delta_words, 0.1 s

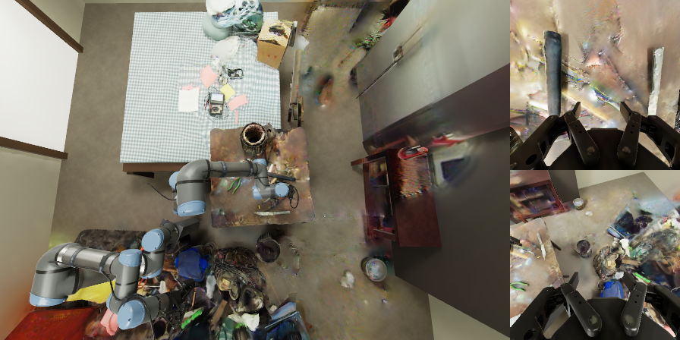R -278 959 -435, 45 87 -19, -36 -2 -93, 87. L 141 1326 52, -1 100 0, -7 0 -100, 79. Camera 1391, 0 99 15, 100 0 0

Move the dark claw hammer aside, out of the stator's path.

L left 26 down 2 away 84 cw 5 close 1
